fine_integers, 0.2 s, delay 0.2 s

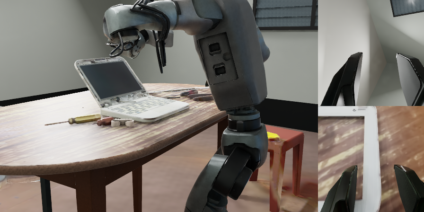R 198 -477 33, 66 -40 -63, -52 -85 0, 39. L 194 -15 299, -8 -88 46, 29 -46 -84, 36. Camera -323 907 253, 48 -85 -21, -87 -49 0
19801,-47735,3266,25485,-7190,12105,3909,19429,-1473,29902,3194,14970,-25020,3597

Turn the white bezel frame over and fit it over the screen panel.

20201,-47641,2257,25542,-7040,12099,3769,19425,-1482,29899,3206,14964,-25020,3640
